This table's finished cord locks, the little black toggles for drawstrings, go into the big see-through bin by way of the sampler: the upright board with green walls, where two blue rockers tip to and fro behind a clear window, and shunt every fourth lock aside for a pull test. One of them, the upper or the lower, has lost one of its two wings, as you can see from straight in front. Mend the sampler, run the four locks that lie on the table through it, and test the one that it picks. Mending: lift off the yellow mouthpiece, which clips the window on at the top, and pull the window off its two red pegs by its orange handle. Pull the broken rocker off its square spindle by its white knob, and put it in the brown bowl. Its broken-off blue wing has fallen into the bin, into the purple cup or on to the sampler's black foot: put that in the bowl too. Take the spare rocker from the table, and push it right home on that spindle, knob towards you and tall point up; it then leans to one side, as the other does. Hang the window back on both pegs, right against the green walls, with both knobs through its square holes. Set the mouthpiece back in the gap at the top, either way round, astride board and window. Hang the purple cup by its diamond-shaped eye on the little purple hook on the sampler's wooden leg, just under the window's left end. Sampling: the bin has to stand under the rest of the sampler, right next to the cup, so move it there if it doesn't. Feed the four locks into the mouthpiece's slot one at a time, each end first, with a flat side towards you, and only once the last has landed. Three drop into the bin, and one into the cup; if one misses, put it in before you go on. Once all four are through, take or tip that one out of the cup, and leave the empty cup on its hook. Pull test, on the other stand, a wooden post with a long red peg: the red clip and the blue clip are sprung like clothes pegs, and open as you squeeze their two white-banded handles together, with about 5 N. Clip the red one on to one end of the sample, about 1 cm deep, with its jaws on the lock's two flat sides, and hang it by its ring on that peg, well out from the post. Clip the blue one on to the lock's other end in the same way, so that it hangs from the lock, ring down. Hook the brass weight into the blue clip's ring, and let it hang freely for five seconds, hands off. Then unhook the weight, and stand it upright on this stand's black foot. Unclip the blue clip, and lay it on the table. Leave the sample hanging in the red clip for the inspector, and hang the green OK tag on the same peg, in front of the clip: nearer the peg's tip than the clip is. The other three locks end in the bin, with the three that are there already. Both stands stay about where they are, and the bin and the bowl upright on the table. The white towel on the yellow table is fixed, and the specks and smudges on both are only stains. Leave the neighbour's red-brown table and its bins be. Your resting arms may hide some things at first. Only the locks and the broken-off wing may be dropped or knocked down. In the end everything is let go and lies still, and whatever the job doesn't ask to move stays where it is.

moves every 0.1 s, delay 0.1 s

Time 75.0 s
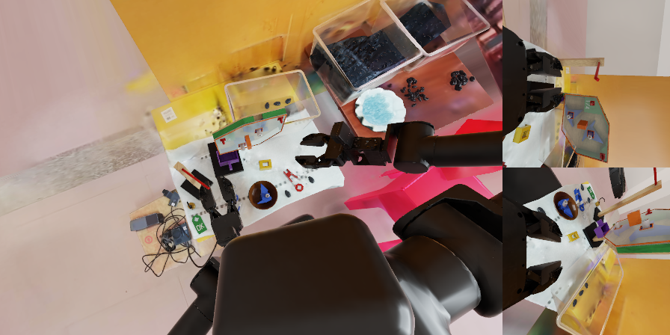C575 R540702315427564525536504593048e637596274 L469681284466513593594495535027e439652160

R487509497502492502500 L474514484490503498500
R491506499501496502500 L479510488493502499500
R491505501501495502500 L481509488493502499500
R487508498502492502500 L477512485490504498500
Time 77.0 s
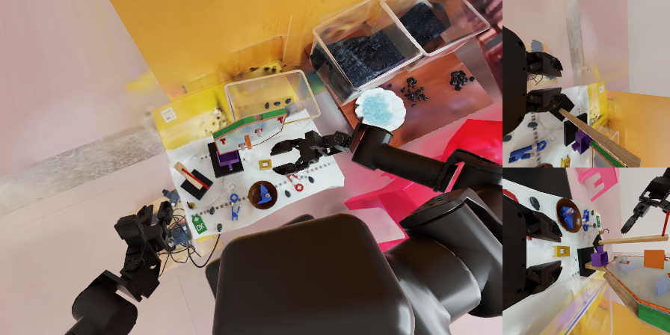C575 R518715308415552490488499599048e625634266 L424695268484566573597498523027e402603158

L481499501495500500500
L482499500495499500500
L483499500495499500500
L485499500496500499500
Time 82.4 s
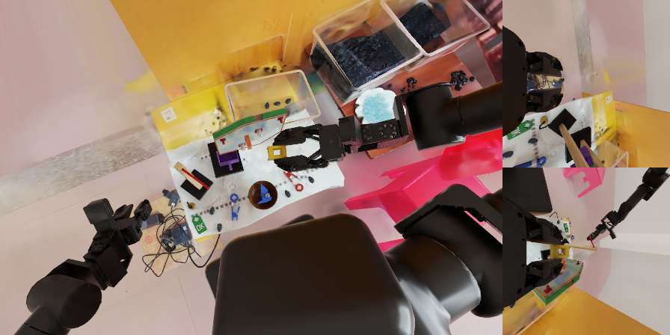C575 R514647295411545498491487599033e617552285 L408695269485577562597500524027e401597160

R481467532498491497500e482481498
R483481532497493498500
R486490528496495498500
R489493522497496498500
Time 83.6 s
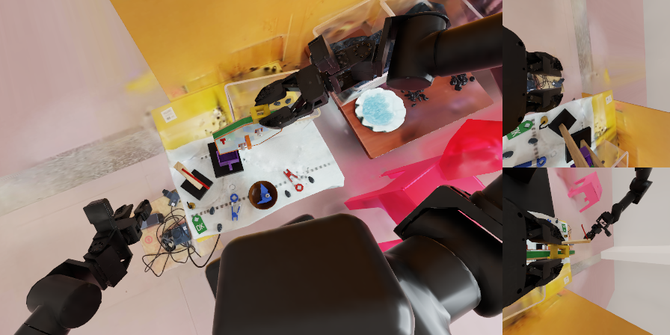C575 R504638316416550479475498597033e603547291 L408695269485577562597500524027e401597160

R496504504
R497502502
hold
hold
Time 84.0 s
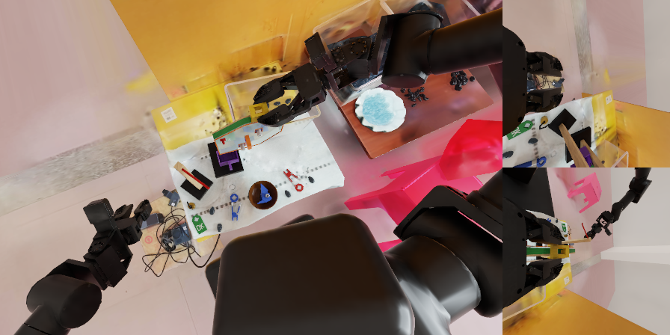C575 R503639318416550478475499597033e602549293 L408695269485577562597500524027e401597160

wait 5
R500504499500499499500
R501509499
R501511500
R501510501
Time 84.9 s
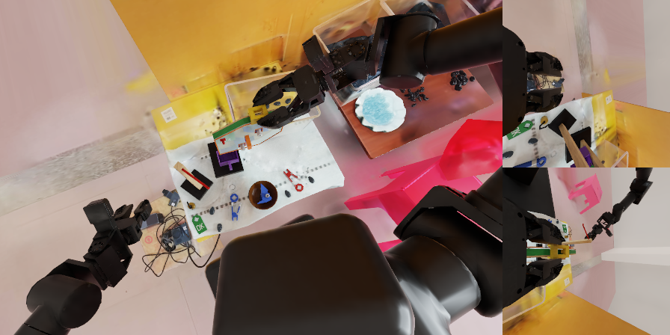C575 R502641317417550477473500596033e601549294 L408695269485577562597500524027e401597160

R500506501
R500507500
R500507500
R501506501
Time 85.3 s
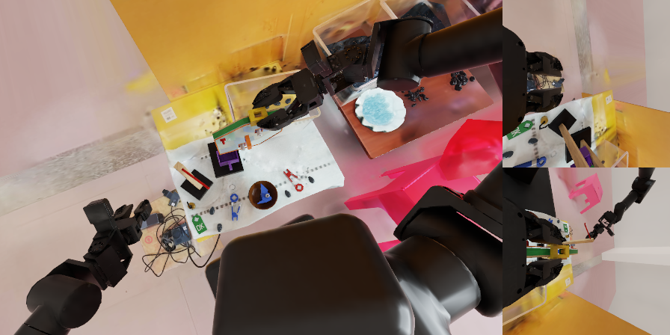C575 R502644317416550477473500596033e600551295 L408695269485577562597500524027e401597160

R501507501
R502508500
R502507499500500499490
R501504499
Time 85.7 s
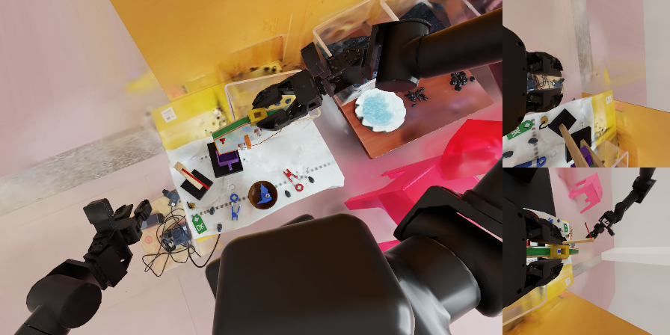C575 R502645318416550477473499596033e600552296 L408695269485577562597500524027e401597160

R502504500500500499504
R502504500
R502504499
R502504499
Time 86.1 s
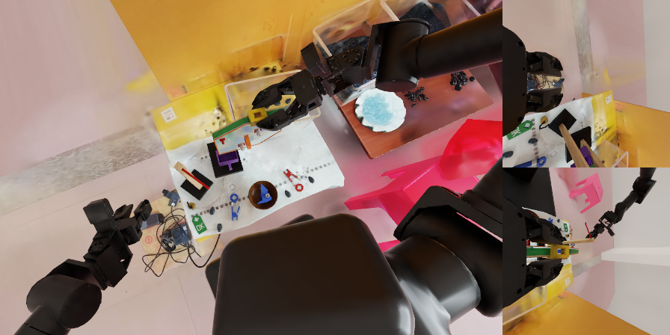C575 R502645318416549477473499596033e600552296 L408695269485577562597500524027e401597160

R502503499
R502503499
R502503499500500499517
R502503499500500499517
R501503500500500500514
R501502500500501500506
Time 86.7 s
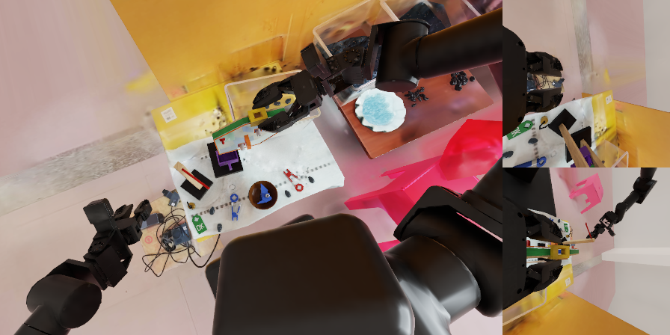C575 R502645317416550477473499596043e600552296 L408695269485577562597500524027e401597160

hold
hold
hold
hold
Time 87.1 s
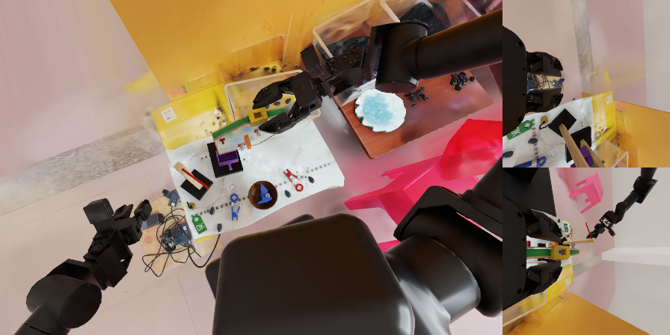C575 R502646317416550477473499596048e600553296 L408695269485577562597500524027e401597160

R512491504
R523481507500499499500
R531481513501497498500
R533487516502495498500
R532491518503496498500
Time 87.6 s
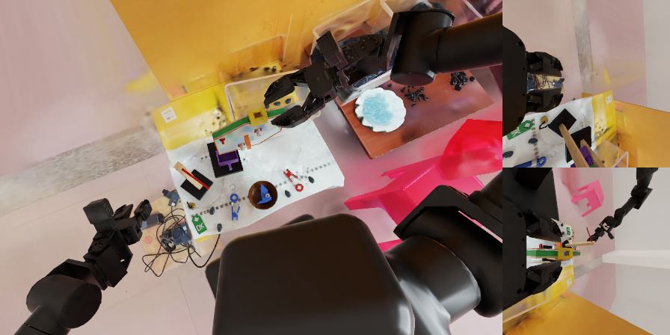C575 R512640319418551474469500595048e605550292 L408695269485577562597500524027e401597160

R530501519503497497500e514507496
R529511519504497496500e511512501
R526515518503497496500
R517522514503499496500
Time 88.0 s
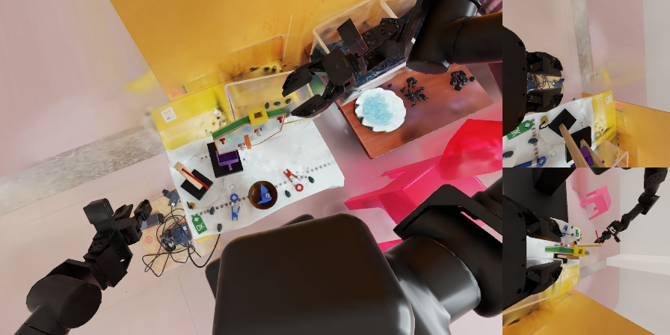C575 R524642325422556471464498593048e609553291 L408695269485577562597500524027e401597160

R510531512503502496500
R507535509503502496500
R505536508503503496500
R502536507502503497500e500519509
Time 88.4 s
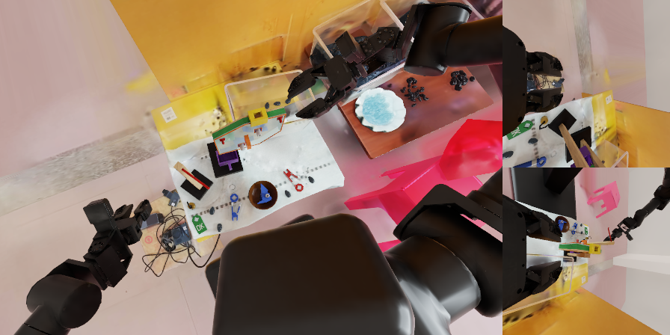C575 R528652329425561475465496594048e609557294 L408695269485577562597500524027e401597160

R501537506502503497500e500521509
R500537507502504497500
R500536506502504497500
R501535505502503497500
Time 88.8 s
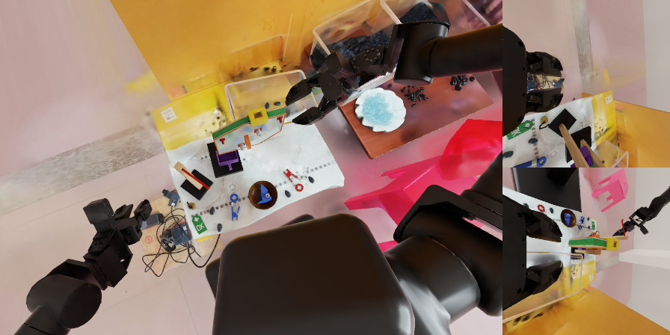C575 R528668333427565482471494595048e607564298 L408695269485577562597500524027e401597160

R501523503501502497500
R500518502501502498500
R499517503
R500518502501501498500
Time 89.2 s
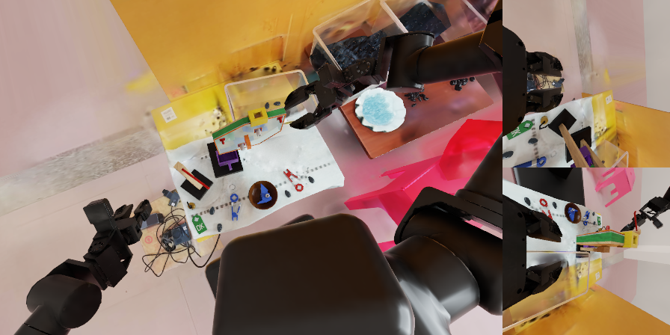C575 R529678334428568486474493596048e605569301 L408695269485577562597500524027e401597160

R499514503
R499511502501501499500e501508502
R500510502e503507501
R500508502
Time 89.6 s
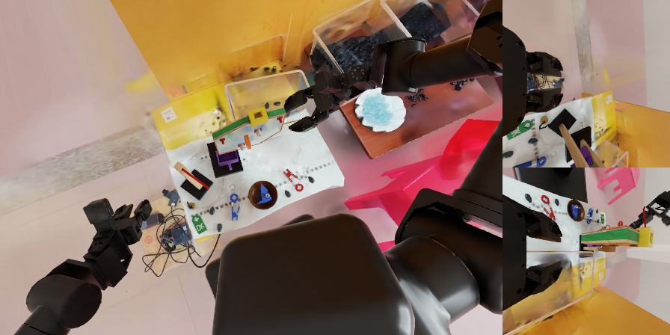C575 R529683335429569487475492596048e604572303 L408695269485577562597500524027e401597160

R500508502501501499500
R500508502
R499507500
R500505500
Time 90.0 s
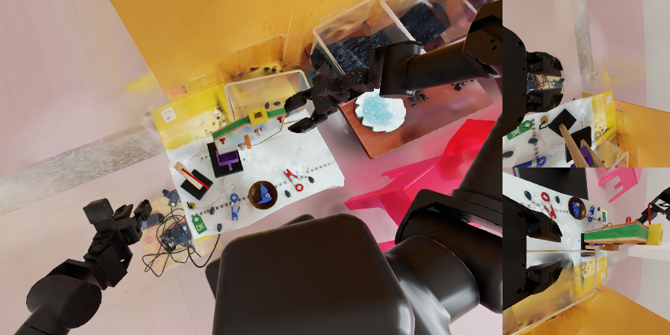C575 R529686335430570489476492597048e604574303 L408695269485577562597500524027e401597160

hold
hold
hold
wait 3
R492507499500500499486
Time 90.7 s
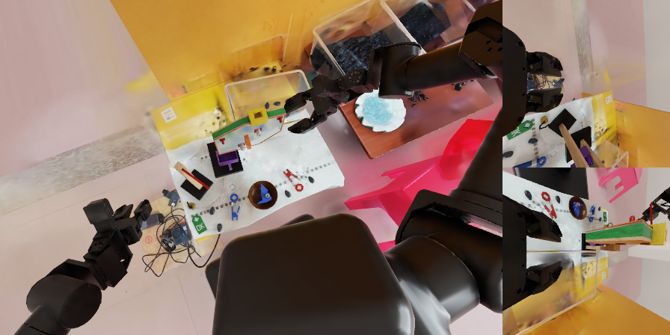C575 R529687335430570489476491597048e603574303 L408695269485577562597500524027e401597160

R487513498500500499486
R489511497500500500489
R493510498500501500495
R493509499
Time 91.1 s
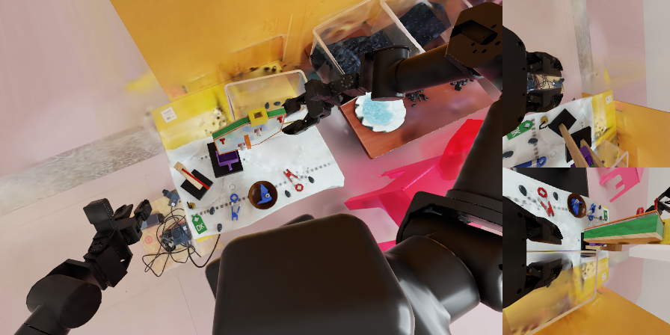C575 R525691335430570489476491597036e600576305 L408695269485577562597500524027e401597160

R492508499
R494507500
R495506500
R495506499
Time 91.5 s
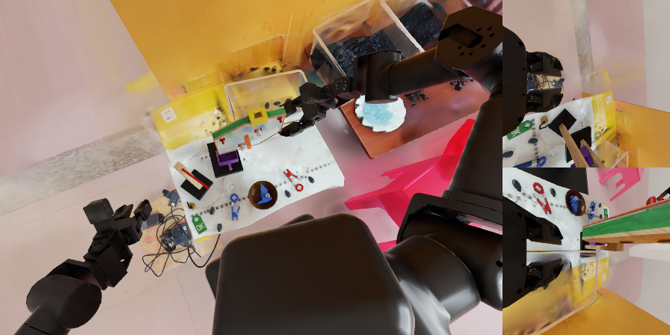C575 R522693334430570489476491597035e597579307 L408695269485577562597500524027e401597160

R495506499
R495506500
R498504501
R500502501
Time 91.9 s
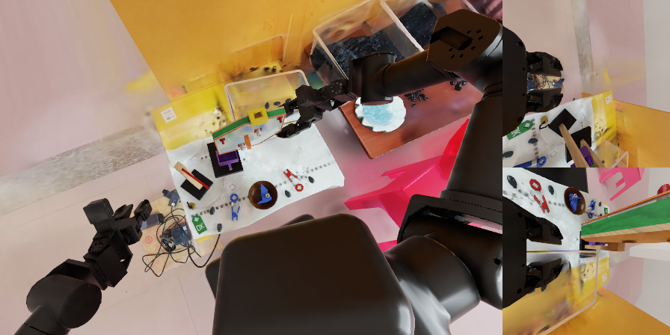C575 R520695334430570489476491597035e596580307 L408695269485577562597500524027e401597160

hold
hold
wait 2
R500500500500500500465
R500500500500500500465
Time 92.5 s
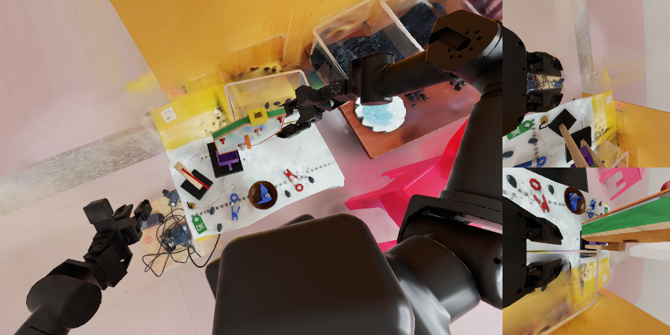C575 R520696334430571489476491597031e596580307 L408695269485577562597500524027e401597160

R500500500500500500474
R500500499500500500493
hold
hold
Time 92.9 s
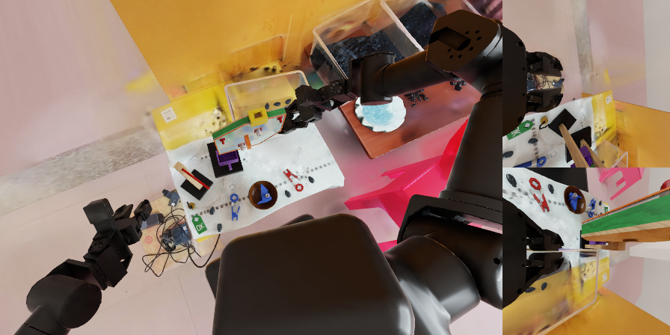C575 R520696334430570490477491597003e596580307 L408695269485577562597500524027e401597160

R503500490
R506500481
R509500473499498500497
R510500470
R510500469
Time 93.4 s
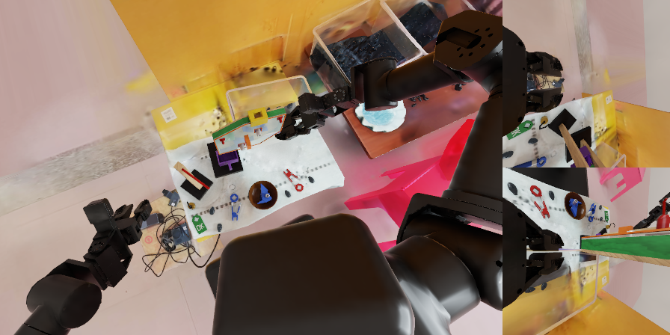C575 R522696327430570489476490597003e598578306 L408695269485577562597500524027e401597160

R510500469
R507500480
R506500483499499500497
R506500483
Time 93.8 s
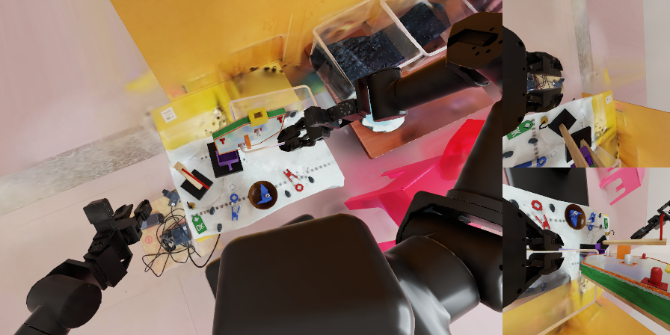C575 R525696318430570489475491596003e601576305 L408695269485577562597500524027e401597160

R506500482e511499495
R504500486e510499495
R503500489500499499497
R503500490
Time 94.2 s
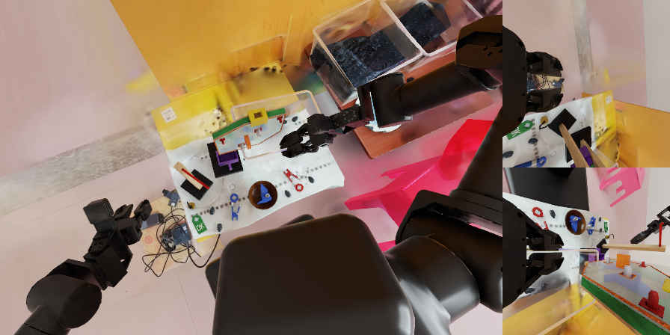C575 R526696313430570488475491596003e605575303 L408695269485577562597500524027e401597160

R503500491
R503500491
R503500491
R504500491
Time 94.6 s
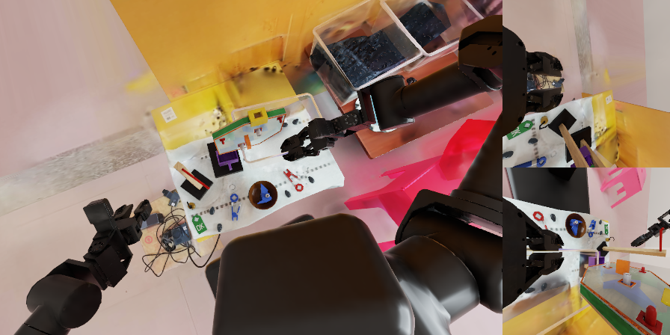C575 R527696309430571488474491596003e605575303 L408695269485577562597500524027e401597160

R503500494
R501500497
hold
hold
